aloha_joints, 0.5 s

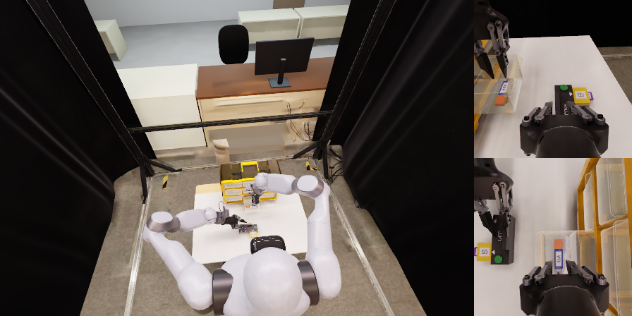R joints 36 76 -106 70 63 -26 -43, 539 -56 93, 0 17 -99, 100 0 0, 28. L joints -18 -49 98 -86 -56 -11 25, 407 9 67, -2 -76 -64, -100 3 1, 28. Camera -80 74 1383, 63 -3 -78, -9 -100 -3
[-0.307, -0.856, 1.710, -1.506, -0.984, -0.192, 0.430, 0.31, 0.624, 1.325, -1.847, 1.213, 1.104, -0.449, -0.742, 0.31]

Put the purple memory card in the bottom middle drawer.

[-0.307, -0.856, 1.710, -1.506, -0.984, -0.192, 0.430, 0.32, 0.712, 1.204, -1.760, 1.456, 1.301, -0.686, -0.524, 0.30]
